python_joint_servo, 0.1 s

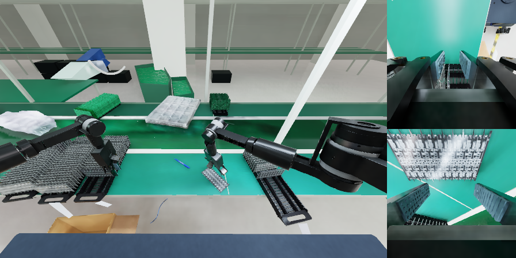R joints -16 101 -34 60 81 -80, 582 -141 45, 20 -24 -95, 77 63 1, 82. L joints 8 35 -84 -86 83 59, 532 439 93, 1 0 -100, -100 -2 -1, 30. Torso joints 270. Base. Camera 107 1 750, 77 0 -63, 0 -100 0
right.servo_j([-0.278, 1.766, -0.588, 1.055, 1.415, -1.398])
right.gripper.move(0.082)
left.servo_j([0.144, 0.618, -1.470, -1.494, 1.441, 1.024])
left.gripper.move(0.030)
torso.move(0.270)
base.move(0.000, 0.000, 0.000)

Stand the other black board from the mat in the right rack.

right.servo_j([-0.308, 1.770, -0.481, 1.046, 1.350, -1.470])
right.gripper.move(0.084)
left.gripper.move(0.033)
base.move(0.000, 0.000, -0.001)
